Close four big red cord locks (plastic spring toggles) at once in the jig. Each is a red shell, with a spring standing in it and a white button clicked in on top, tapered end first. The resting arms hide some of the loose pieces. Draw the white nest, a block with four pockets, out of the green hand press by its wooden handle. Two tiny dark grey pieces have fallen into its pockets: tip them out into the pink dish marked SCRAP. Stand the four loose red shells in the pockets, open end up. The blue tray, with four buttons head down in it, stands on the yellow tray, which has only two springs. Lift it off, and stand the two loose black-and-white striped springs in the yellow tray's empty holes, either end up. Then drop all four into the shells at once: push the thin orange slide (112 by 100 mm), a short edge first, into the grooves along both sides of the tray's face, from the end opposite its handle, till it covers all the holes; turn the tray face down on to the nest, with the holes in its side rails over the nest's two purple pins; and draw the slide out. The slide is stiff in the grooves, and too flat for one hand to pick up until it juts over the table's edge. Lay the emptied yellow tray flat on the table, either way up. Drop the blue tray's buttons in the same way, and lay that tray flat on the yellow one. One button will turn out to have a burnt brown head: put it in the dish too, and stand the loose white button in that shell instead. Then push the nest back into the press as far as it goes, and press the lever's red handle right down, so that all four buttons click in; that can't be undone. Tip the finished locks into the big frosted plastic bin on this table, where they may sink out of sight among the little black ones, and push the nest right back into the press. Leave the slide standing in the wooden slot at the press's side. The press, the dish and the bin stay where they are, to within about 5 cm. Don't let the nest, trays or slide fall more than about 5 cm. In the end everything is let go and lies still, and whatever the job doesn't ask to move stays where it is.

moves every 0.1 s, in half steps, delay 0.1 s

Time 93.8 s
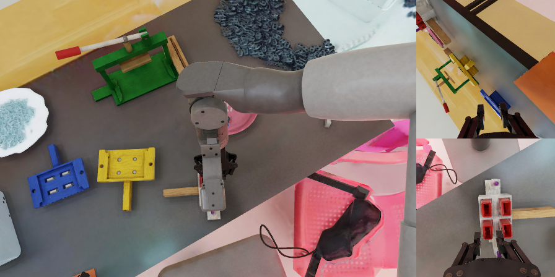C571 R495696293502596473400500494024e560591294 L423699242519541589447581474024e395608141

L530510436517482476500
L529510434517480476500
L525512435516480478500
L524512436512482477500
L519510458512488485500e520550460
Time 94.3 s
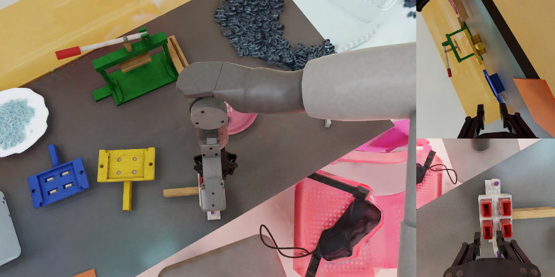C571 R495696293502596473400500494024e560591294 L427698229506521598469593482024e380621167

L503510450517476482500e551542389
L496514433522466478500e589546334
L481522415524454474500e629546293
L461528400523442476500e661536268
L438530392517440482500e665514276
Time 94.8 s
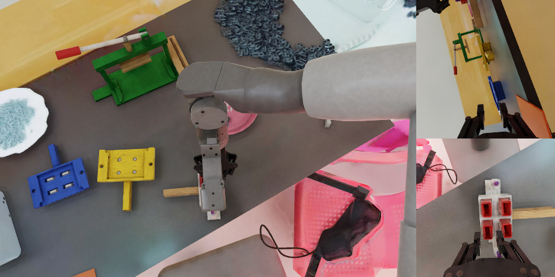C571 R495696293502596473400500494024e560591294 L437699228505509600487599492024e387631157

L412538383510438491500e672494285
L401536387501448503500e648470323
L407536396498454506500e633466362
L429532418496466505500e604476409
L466520457498480499500
